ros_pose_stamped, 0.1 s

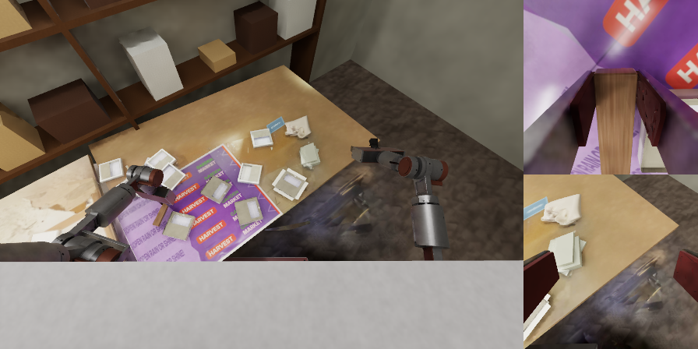R 606 -424 291, 71 0 -70, -2 -100 -1, 84. L 463 464 51, 1 0 -100, -24 -97 0, 27. Base. Camera 66 -1 1057, 48 0 -88, 0 -100 0
right_pose: {position: {x: 0.6061, y: -0.4242, z: 0.2907}, orientation: {x: -0.923, y: 0.009, z: -0.384, w: 0.001}}
right_gripper: {position: 0.0840}
left_pose: {position: {x: 0.4629, y: 0.4641, z: 0.0514}, orientation: {x: 0.993, y: -0.120, z: 0.003, w: 0.000}}
left_gripper: {position: 0.0269}
base: {forward: 0.0000, left: 0.0000, turn_left: 0.000}

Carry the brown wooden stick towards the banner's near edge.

right_pose: {position: {x: 0.6061, y: -0.4242, z: 0.2907}, orientation: {x: -0.923, y: 0.010, z: -0.384, w: 0.001}}
left_pose: {position: {x: 0.4648, y: 0.4646, z: 0.0406}, orientation: {x: 0.993, y: -0.121, z: 0.004, w: 0.000}}
left_gripper: {position: 0.0144}
